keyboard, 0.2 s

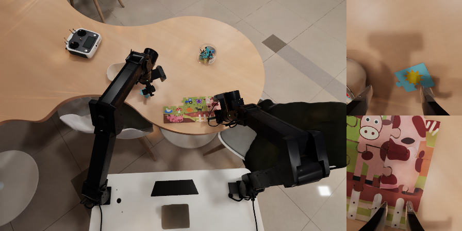R 224 790 330, -8 93 35, 98 0 21, 23. L -153 756 485, -14 97 21, 39 24 -89, 60. Camera 805, -1 92 39, 100 1 0

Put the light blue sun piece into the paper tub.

R> x1 L> d1 f12 s1 k4 e18 j4 x1
